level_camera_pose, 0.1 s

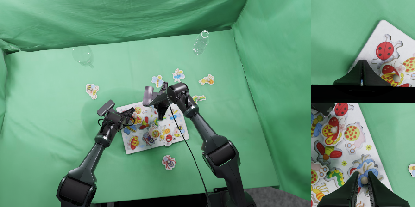R 5 977 187, -32 95 -1, 14 6 99, 11. L -152 1018 107, 2 100 1, 74 -2 67, 0. Camera 1037, 0 98 19, 100 0 0
R501744297468595499514506599011 L462754277502600501574498567000

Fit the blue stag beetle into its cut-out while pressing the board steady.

R500748296467594496511508599000 L461756277500600499575500566000
